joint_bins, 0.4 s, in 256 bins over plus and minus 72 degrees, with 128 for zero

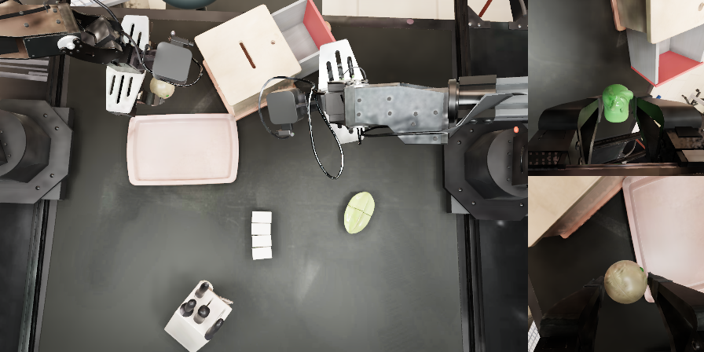R joints 24 -13 38 -7 50 36, -109 -172 131, -4 29 -96, 99 -13 -8, 41. L joints -4 3 22 -25 72 -8, -114 140 137, -44 7 -90, -88 -27 40, 26. Camera 130 13 766, -14 0 -99, -3 100 1

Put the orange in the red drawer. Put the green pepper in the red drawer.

124 129 122 144 124 61 147 112 128 119 139 134 181 74
